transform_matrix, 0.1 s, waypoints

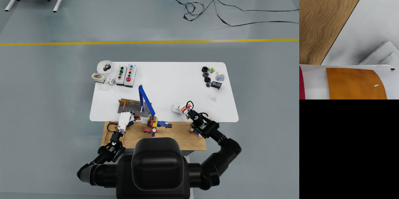R 448 -242 52, -14 18 -97, 85 53 -3, 94, tips -73 87 180, -76 204 194, -69 120 144, -87 119 134, -108 124 126. L 396 120 96, 29 -79 -54, 96 21 21, 10, tips -1 147 168, 5 183 182, 17 144 132, 32 153 122, 53 161 116. Camera -15 8 1237, 44 1 -90, 1 -100 -1
right matrix: -0.511 0.848 -0.142 0.448 0.830 0.530 0.177 -0.242 0.225 -0.027 -0.974 0.052; gripper: 0.094; thumb: -0.073 0.087 0.180; index: -0.076 0.204 0.194; middle: -0.069 0.120 0.144; ring: -0.087 0.119 0.134; little: -0.108 0.124 0.126
left matrix: 0.049 0.956 0.290 0.396 0.575 0.211 -0.791 0.120 -0.817 0.205 -0.539 0.096; gripper: 0.010; thumb: -0.001 0.147 0.168; index: 0.005 0.183 0.182; middle: 0.017 0.144 0.132; ring: 0.032 0.153 0.122; little: 0.053 0.161 0.116

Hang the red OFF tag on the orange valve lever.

right matrix: -0.509 0.849 -0.140 0.447 0.830 0.527 0.181 -0.242 0.228 -0.024 -0.973 0.052
left matrix: 0.065 0.960 0.273 0.391 0.591 0.184 -0.786 0.138 -0.804 0.212 -0.555 0.096; gripper: 0.000
